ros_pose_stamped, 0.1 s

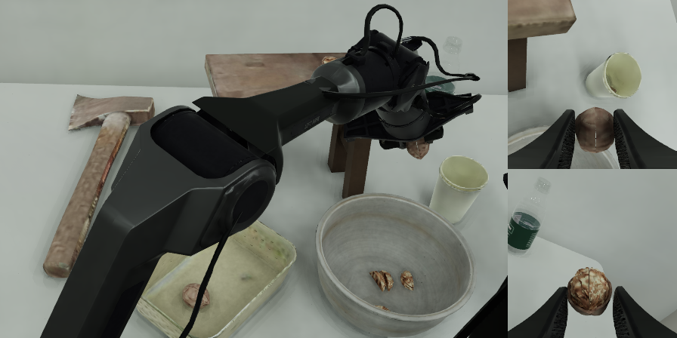R 384 -337 200, 93 -31 -18, -16 -81 56, 31. L 387 -140 198, 43 -51 -74, -19 -86 48, 27. Camera -234 214 718, 72 -17 -68, -12 -98 13
right_pose: {position: {x: 0.3839, y: -0.3375, z: 0.2000}, orientation: {x: 0.761, y: 0.112, z: 0.572, w: 0.285}}
right_gripper: {position: 0.0306}
left_pose: {position: {x: 0.3867, y: -0.1398, z: 0.1983}, orientation: {x: 0.933, y: -0.032, z: 0.242, w: 0.266}}
left_gripper: {position: 0.0266}

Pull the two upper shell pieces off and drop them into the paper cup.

right_pose: {position: {x: 0.3796, y: -0.3781, z: 0.2019}, orientation: {x: 0.765, y: 0.071, z: 0.558, w: 0.315}}
right_gripper: {position: 0.0185}
left_pose: {position: {x: 0.3932, y: -0.1677, z: 0.1925}, orientation: {x: 0.914, y: -0.097, z: 0.291, w: 0.267}}
left_gripper: {position: 0.0160}
